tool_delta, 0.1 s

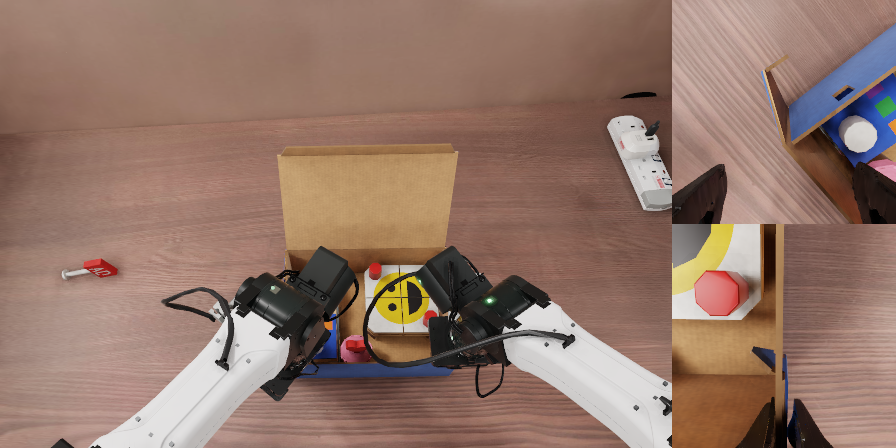R 166 811 239, 1 99 15, 100 -1 1, 5. L -84 770 214, -14 98 11, 61 -1 79, 64. Camera 898, -1 87 49, 100 1 0

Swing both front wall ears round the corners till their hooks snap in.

R500500500500500500495 L494489528504499501501
